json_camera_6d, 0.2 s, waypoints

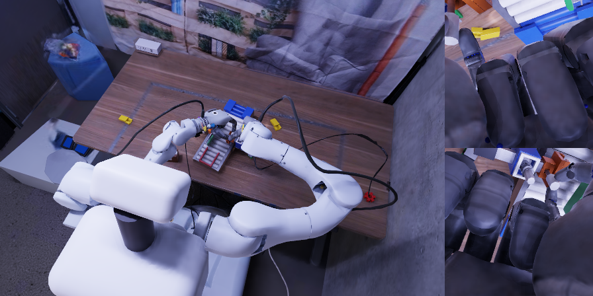R 62 -49 1210, -36 49 79, -64 48 -60, 62, tips -58 -128 242, -53 -202 242, -19 -136 143, 4 -133 146, 21 -137 140. L 44 -60 1305, 30 48 83, 40 -85 35, 9, tips -76 156 213, -76 175 214, -35 142 113, -14 142 110, 7 145 107. Camera 1221, 0 -51 -86
{"right": {"position": [0.062, -0.049, 1.210], "rotation": [0.674, 0.725, -0.144, -0.644, 0.479, -0.596], "gripper": 0.062, "thumb": [-0.058, -0.128, 0.242], "index": [-0.053, -0.202, 0.242], "middle": [-0.019, -0.136, 0.143], "ring": [0.004, -0.133, 0.146], "little": [0.021, -0.137, 0.140]}, "left": {"position": [0.044, -0.060, 1.305], "rotation": [-0.868, -0.226, 0.442, 0.398, -0.849, 0.348], "gripper": 0.009, "thumb": [-0.076, 0.156, 0.213], "index": [-0.076, 0.175, 0.214], "middle": [-0.035, 0.142, 0.113], "ring": [-0.014, 0.142, 0.110], "little": [0.007, 0.145, 0.107]}}

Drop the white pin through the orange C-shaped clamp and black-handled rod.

{"right": {"position": [0.062, -0.049, 1.210], "rotation": [0.670, 0.727, -0.149, -0.648, 0.474, -0.596], "gripper": 0.064, "thumb": [-0.058, -0.128, 0.242], "index": [-0.053, -0.201, 0.242], "middle": [-0.019, -0.135, 0.144], "ring": [0.004, -0.133, 0.146], "little": [0.021, -0.137, 0.140]}, "left": {"position": [0.044, -0.058, 1.307], "rotation": [-0.868, -0.227, 0.442, 0.399, -0.848, 0.348], "gripper": 0.000, "thumb": [-0.076, 0.156, 0.213], "index": [-0.076, 0.175, 0.214], "middle": [-0.035, 0.142, 0.114], "ring": [-0.014, 0.142, 0.110], "little": [0.007, 0.145, 0.107]}}
